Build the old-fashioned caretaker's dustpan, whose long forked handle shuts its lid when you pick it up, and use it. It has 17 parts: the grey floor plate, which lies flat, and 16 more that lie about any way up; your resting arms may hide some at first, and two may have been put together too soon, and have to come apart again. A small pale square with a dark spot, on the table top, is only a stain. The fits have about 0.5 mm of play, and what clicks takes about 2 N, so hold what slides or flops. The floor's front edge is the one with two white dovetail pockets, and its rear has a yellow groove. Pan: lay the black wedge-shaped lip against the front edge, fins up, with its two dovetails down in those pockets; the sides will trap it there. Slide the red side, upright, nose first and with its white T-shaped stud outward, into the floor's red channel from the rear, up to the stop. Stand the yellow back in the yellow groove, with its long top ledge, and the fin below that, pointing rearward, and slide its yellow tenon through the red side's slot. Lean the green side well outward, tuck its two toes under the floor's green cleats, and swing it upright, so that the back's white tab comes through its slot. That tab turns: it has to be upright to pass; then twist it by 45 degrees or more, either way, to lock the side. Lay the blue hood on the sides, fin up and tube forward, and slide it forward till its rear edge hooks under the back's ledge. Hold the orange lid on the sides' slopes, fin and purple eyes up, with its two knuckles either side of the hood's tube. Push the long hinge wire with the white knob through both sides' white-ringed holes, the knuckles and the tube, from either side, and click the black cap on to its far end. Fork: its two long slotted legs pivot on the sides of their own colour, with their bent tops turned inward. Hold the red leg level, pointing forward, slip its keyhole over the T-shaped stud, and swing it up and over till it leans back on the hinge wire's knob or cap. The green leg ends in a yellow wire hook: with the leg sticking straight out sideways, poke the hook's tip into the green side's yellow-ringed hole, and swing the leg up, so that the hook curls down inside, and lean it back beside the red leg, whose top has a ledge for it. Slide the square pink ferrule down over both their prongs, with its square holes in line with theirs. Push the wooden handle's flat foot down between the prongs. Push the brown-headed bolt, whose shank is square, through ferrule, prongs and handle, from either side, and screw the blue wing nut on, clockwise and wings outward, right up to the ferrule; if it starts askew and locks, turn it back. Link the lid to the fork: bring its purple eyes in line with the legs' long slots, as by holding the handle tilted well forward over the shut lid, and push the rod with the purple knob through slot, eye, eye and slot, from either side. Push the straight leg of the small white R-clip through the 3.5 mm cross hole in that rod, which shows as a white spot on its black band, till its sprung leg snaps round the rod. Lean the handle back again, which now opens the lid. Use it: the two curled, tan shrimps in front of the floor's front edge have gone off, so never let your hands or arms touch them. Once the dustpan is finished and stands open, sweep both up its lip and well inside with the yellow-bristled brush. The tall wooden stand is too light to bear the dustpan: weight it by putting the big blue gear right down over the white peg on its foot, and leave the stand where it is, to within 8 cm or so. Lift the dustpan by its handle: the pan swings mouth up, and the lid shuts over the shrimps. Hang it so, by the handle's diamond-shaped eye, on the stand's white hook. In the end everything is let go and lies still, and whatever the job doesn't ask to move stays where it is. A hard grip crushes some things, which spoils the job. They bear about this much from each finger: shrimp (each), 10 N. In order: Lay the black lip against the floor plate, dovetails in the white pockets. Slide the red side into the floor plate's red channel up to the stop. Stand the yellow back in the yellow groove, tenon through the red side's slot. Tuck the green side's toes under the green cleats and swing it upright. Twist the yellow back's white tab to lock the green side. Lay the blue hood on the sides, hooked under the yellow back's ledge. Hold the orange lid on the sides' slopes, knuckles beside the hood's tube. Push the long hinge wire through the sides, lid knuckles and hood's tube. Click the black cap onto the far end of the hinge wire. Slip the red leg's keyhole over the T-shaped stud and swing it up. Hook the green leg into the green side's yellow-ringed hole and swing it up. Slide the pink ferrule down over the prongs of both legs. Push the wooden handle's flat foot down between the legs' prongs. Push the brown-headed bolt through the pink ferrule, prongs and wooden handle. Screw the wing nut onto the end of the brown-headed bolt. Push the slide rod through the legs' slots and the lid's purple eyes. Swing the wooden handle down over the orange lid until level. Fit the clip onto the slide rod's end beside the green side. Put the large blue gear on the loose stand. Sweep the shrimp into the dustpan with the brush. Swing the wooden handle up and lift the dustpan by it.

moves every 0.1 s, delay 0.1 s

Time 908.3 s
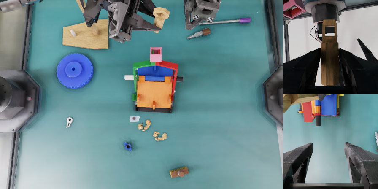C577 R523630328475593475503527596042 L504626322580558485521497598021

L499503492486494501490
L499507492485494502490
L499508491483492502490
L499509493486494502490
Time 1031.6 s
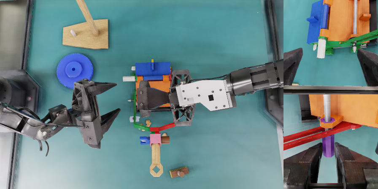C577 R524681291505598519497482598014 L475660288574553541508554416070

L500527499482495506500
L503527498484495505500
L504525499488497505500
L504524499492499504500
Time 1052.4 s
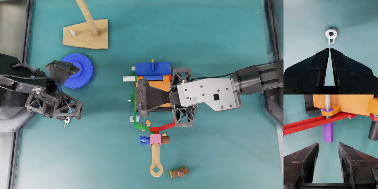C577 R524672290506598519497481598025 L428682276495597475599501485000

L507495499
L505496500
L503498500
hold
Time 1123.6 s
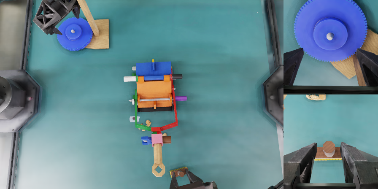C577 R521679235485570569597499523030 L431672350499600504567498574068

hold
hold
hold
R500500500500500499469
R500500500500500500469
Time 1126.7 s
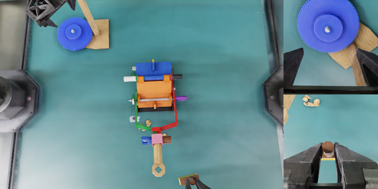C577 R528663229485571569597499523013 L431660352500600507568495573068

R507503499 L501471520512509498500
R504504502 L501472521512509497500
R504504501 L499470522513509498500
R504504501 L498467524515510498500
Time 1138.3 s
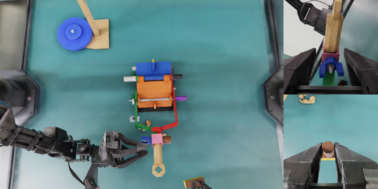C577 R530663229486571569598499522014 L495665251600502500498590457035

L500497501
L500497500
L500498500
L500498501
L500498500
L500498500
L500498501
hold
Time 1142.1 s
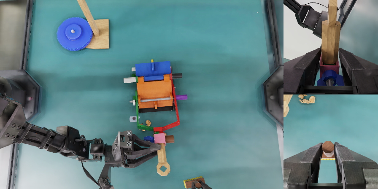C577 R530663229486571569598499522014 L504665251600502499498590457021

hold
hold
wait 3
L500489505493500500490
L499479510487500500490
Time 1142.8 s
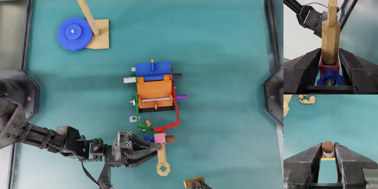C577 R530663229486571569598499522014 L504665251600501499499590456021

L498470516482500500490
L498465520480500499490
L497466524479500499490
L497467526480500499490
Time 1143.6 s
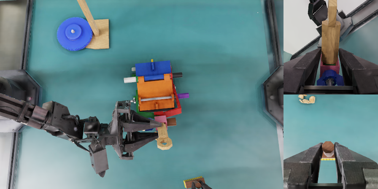C577 R530663229486571569598499522014 L504645267600499499500556417021

L496479533481500500490
L496481534481500500490
L496483535481500500490
L496487535481500500490
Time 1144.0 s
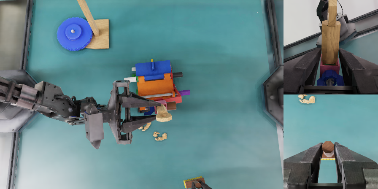C577 R530663229486571569598499522014 L504639277600498499500536407021

L496489536481500500490
L496491537481500500490
L496494537481500500490
L496497537482500500490
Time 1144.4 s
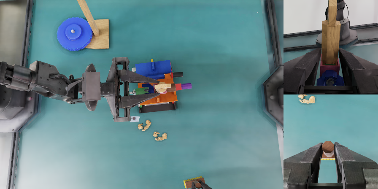C577 R530663229486571569598499522014 L503635290600496500501510400021

L496500535482501501490
L497501532484501501490
L497503523489500501490
L499504517492500501490
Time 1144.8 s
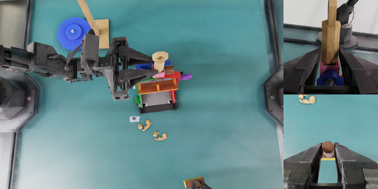C577 R530663229486571569598499522014 L502634303600496502501486401021

L499503514492501500490
L500504513492501500490
L501503513494500500490
L502504509496500500490
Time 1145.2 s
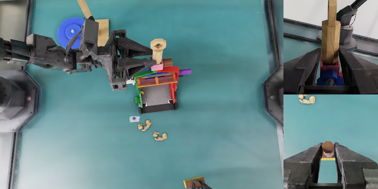C577 R530663229486571569598499522014 L501635308600496502501475403021

L502503507497500500490
L501504506496500500490
L501505507496500501490
L502506507496500501490
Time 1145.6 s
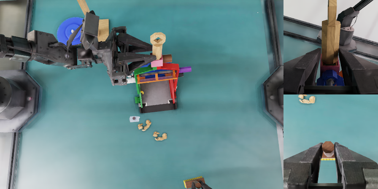C577 R530663229486571569598499522014 L501636312600496502501469405021

L502505504
L501504501
L502503498
L502503498
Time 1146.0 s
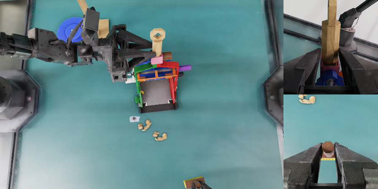C577 R530663229486571569598499522014 L501636313600496503501467406021

L502503498
L502503498
L501504498
L500504498
L500503499
L500503499
L500503499
L500503498
L500502499
L500502499
L500502499
L500502499
L500501498
L500502499
R488502506500502500490 L500502499
R476503511500505501490 L500501498
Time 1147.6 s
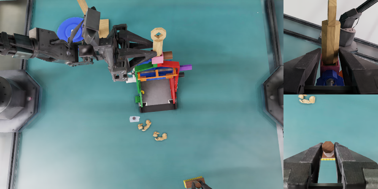C577 R529663229486571569598499522014 L502636313600496503501467406021

R465504517499507501490
R461504523499509501490 L500501498
R460504525500509500490 L500501498
R473502517500506500490 L500501498
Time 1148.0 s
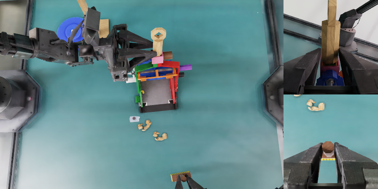C577 R517666235491571570599499513014 L502636314600496503501467406021

R475503518500505501490 L499501498
R472504521500506501490 L499501498
R467505525500507501490 L500502498
R475503522499506501490 L500502498
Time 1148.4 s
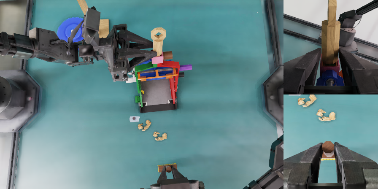C577 R509668240496570571600499507014 L502636314600496503501467406021

R476502524499506501490 L499501498
R475503525499506501490 L500502498
R472505529500507501490 L500502498
R478502525500506501490 L499501498
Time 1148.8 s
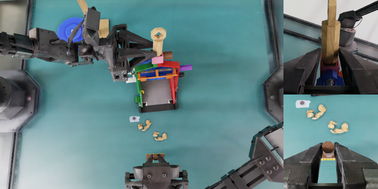C577 R502670247500571571600499501014 L502636314600496503501467406021

R481502525500506501490 L499501498
R483502522500505501490 L499501498
R483502521499505501490
R485501521499505501490
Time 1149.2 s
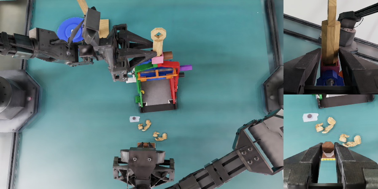C577 R496672255505570571600499495014 L502636314600496503501467406021

R489499516500503501490
R492502512500502501490 L500501498
R493503508 L500501498
R493504507499501501490 L500501498
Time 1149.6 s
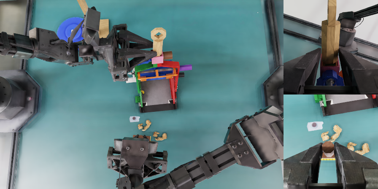C577 R493674259507570571600499491014 L502636314600496503501467406021

R493502507 L499501498
R495503506 L499501498
R496504504
R497506502
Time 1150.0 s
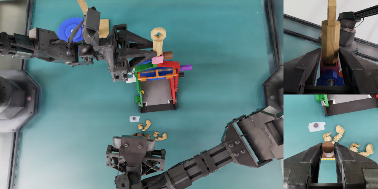C577 R491676260507570571600499491014 L502636314600496503501467406021

R498506503
R499504503 L500501498
R500502503
R499501503
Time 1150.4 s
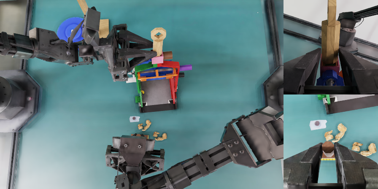C577 R491677260507571570600499491014 L502636314600496503501467406021

R500501503
R499500503
R500500504
R499499503
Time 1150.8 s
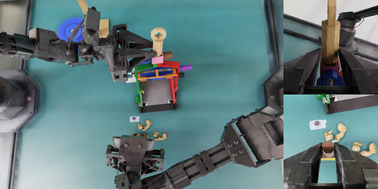C577 R491677260507571570600499491014 L502636314600496503501467406021

R499498502
R500498500
R500498499
hold
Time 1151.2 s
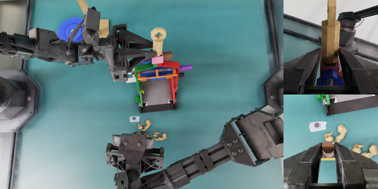C577 R491678261508571570600499490014 L502636314600496503501467406021

R500497499
R500497499 L499501498
L500502498
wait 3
R501500501 L499501498
R502501502
R504500505
R506499508
R507499510
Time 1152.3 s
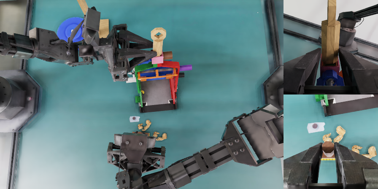C577 R493679262507570571600499491014 L502637314600496503501467406021

R507498512
R506499512
R505499510
R505499509
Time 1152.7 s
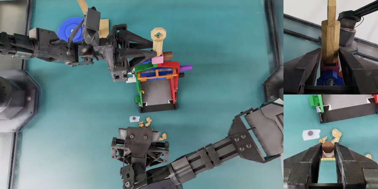C577 R494678266507570571600499491014 L502637313600496503501467406021

R505499507
R505499507
R505498508
R503499506
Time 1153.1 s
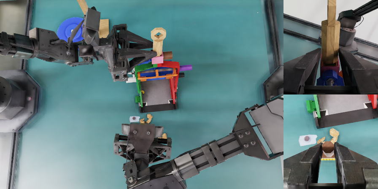C577 R496678268507571571600499491014 L502637313600496503501467406021

R501499504
R501499503
R500498502
hold
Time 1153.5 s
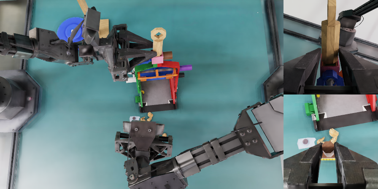C577 R497678269507571570600499491014 L502637313600496503501467406021

hold
hold
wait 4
R501500500500505500490
R501501500500510499490
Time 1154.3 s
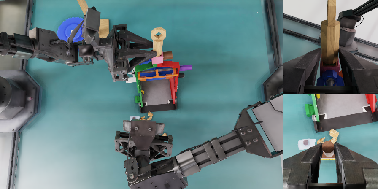C577 R497678269508571570599499489014 L502637313600496503501467406021

R500501500500513500490
R500506501500514499490
R500508501500514498490
R500508501500514498490
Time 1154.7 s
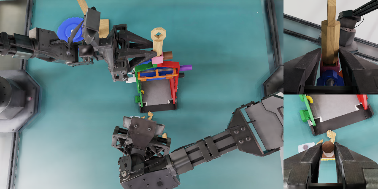C577 R497676269518571568597500475014 L502637313600496503501467406021

R500508501500514499490
R501509502500514499490
R503508503500509498490
R504508505500504498490
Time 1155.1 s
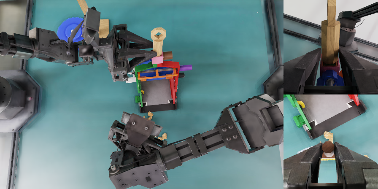C577 R497676270529571564591500459014 L502637313600496503501467406021

R503508504
R504507504
R504504506
R504502505
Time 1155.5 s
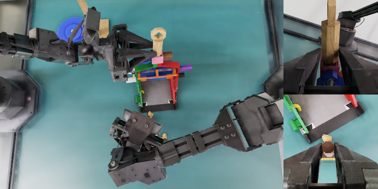C577 R498677271531571564590499457014 L502637313600496503501467406021

R502502504
R501502502
R501502501
R501502501
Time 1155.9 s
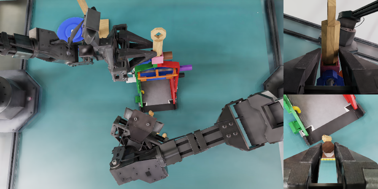C577 R498677272530571564591499458014 L502637313600496503501467406021

R501502501
R500502501
R501502501
R501502501
R500502501
R500502501
R500502501
R501502500
R501502500
hold
R500498500
R500495500
R499492499
R498490497
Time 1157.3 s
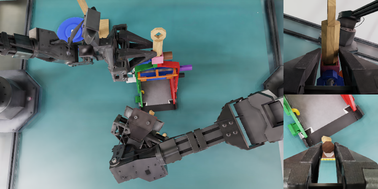C577 R499677273532570563590499456014 L502637313600496503501467406021

R495491491
R494494488
R494497486
R495499489
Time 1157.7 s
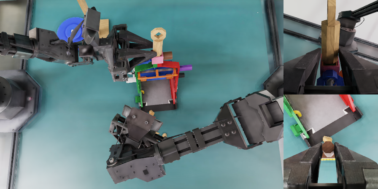C577 R498675272533571563589499455014 L502637313600496503501467406021

R496499488
R496499487
R495499485
R495499485
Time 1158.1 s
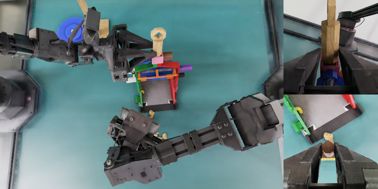C577 R497675271533571562589498455014 L502637313600496503501467406021

R497500487
R498499490
R498499492
R499499493
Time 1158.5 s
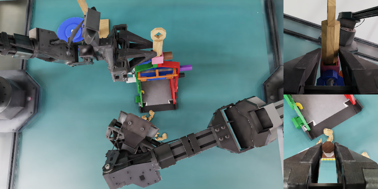C577 R496675269533571563589498455014 L502637313600496503501467406021

R499499493
R499499493
R499500494
R499500496
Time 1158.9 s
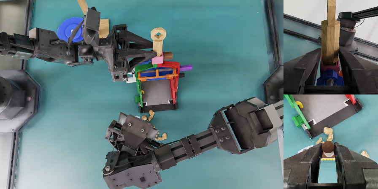C577 R496674268532571563590499456014 L502637313600496503501467406021

R500500498
hold
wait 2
R495499504500495500490
R489500506501488500490
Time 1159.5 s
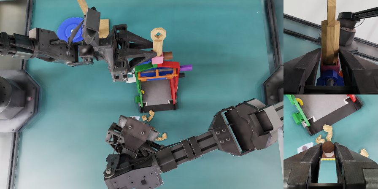C577 R495675267530571564591499458014 L502637313600496503501467406021

R486499508501483500490
R484495508500481501490
R483491507499481502490
R483491507499481502490
